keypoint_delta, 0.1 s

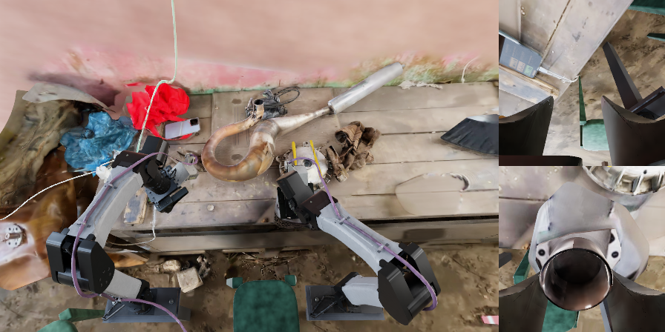R 126 883 355, -4 85 53, 99 -2 10, 61. L -285 831 361, 16 98 11, 58 -1 -82, 60. Camera 981, -2 86 51, 100 2 0

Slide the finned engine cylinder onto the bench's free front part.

R464490506526496502446502496 L500500500503500497497500504
